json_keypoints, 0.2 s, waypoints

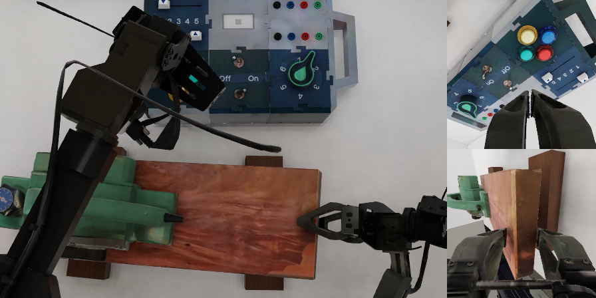R 320 -148 130, 6 82 -57, -6 -57 -82, 41. L 539 36 214, 24 -11 -96, 69 72 9, 0. Camera 295 -14 907, 17 -1 -98, -1 -100 0
{"right": {"points": [312.5, -245.8, 198.8, 321.8, -130.3, 154.9, 318.0, -165.4, 104.8]}, "left": {"points": [510.0, 49.2, 329.6, 545.6, 42.8, 214.8, 531.8, 28.4, 213.0]}}

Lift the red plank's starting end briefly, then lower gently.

{"right": {"points": [315.2, -241.1, 203.5, 323.0, -137.2, 143.1, 322.4, -148.6, 126.7]}, "left": {"points": [510.0, 49.2, 329.7, 545.7, 42.7, 214.9, 531.9, 28.3, 213.1]}}
